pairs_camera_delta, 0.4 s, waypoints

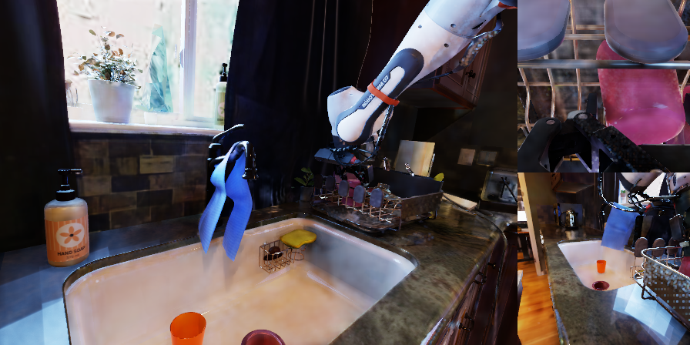R 341 52 888, 29 87 41, -54 -20 81, 74. Camera 516, 8 -98 -18

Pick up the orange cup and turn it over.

position x=-13 y=-59 z=-53 rotation rx=+0.4 ry=-2.1 rz=+0.8 grip=+13
